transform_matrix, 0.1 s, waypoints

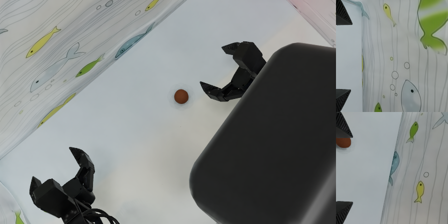R 244 -208 144, 73 12 -68, 15 -99 -1, 103. L 373 229 176, 80 -14 -58, -16 -99 1, 103. Camera 147 65 1111, 10 -11 -99, -75 -66 0
right matrix: 0.668 0.155 0.728 0.244 0.096 -0.988 0.121 -0.208 0.738 -0.011 -0.675 0.144; gripper: 0.103
left matrix: 0.575 -0.163 0.802 0.373 -0.088 -0.987 -0.137 0.229 0.813 0.008 -0.582 0.176; gripper: 0.103

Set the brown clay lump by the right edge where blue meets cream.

right matrix: 0.747 0.206 0.632 0.233 0.155 -0.979 0.135 -0.166 0.646 -0.003 -0.763 0.113; gripper: 0.092
